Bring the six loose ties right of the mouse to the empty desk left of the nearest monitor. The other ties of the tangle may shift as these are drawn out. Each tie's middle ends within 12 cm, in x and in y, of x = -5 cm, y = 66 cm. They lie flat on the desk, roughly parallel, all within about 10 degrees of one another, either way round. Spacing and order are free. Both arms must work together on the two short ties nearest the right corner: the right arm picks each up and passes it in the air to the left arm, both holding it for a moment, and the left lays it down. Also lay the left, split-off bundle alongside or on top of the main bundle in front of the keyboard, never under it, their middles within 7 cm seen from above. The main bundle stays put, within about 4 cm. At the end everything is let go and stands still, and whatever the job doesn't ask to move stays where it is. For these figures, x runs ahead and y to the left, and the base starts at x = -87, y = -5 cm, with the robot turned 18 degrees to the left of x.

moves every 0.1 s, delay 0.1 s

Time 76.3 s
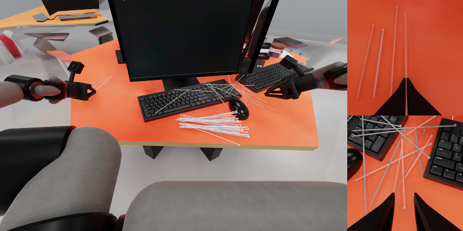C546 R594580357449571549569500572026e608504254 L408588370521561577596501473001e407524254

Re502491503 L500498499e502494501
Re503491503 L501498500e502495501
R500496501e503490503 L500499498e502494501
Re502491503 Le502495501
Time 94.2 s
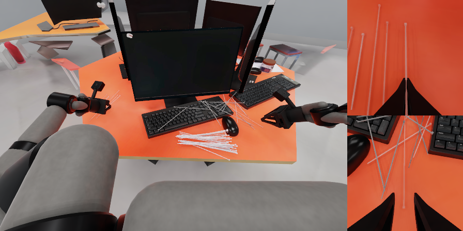C547 R599609348458574552578500562026e615516255 L417617376521569569596499472001e416574258

L496507501
L497502501
L497501500
L497500501
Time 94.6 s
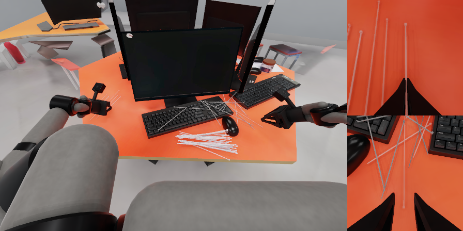C547 R599609348458574552578500563026e615516256 L417619376521570569596499473001e417575259

L497499501
L497500500
L497499501
L497499501
L497499501
L497499501
L497499501
L497499501
L497499501
L497499501
L498499500
hold
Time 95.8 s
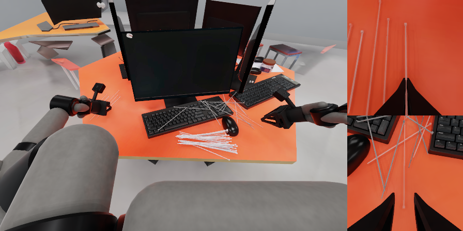C547 R599609348458574552578500563026e615516256 L416619376520570569596499473001e417575259

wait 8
R500502500 L500498500500500500514
R500505500 L500499500500500500513
R499512499500501500500 L500499500500500500510
R499517500
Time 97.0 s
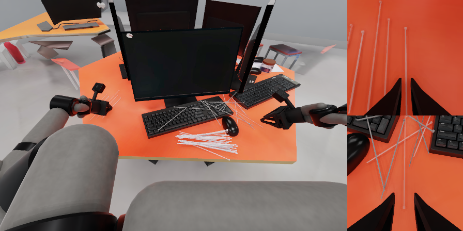C547 R598611349458574553578500562026e615517257 L416619376520570569596499473013e417575259

R499518499
R500516499
R500510499 L500494500
R501507499 L500489500
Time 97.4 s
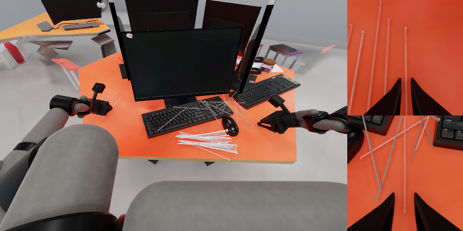C547 R598618348458574553579500562026e615520259 L416619376520569569596500473013e417574259

R500504500 L500482500
R501503500 L502478499
R501501501500500499473 L506474492500502500514
R501500501500500499473 L510471486500503500514
